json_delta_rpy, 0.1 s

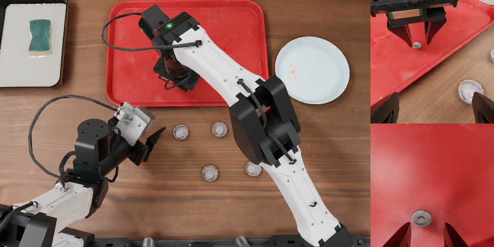R 404 38 24, 4 -3 -100, -49 -87 0, 29. L 283 106 75, 66 -59 -47, -66 -75 1, 65. Camera 17 29 913, 30 0 -95, -2 -100 0

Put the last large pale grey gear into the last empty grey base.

{"right": {"position": {"x": 0.2, "y": -0.1, "z": -3.9}, "rotation": {"roll": -0.2, "pitch": 0.3, "yaw": 0.2}, "grip": 0.31}, "left": {"position": {"x": 1.9, "y": 10.8, "z": -1.7}, "rotation": {"roll": 0.0, "pitch": -0.2, "yaw": 0.1}}}
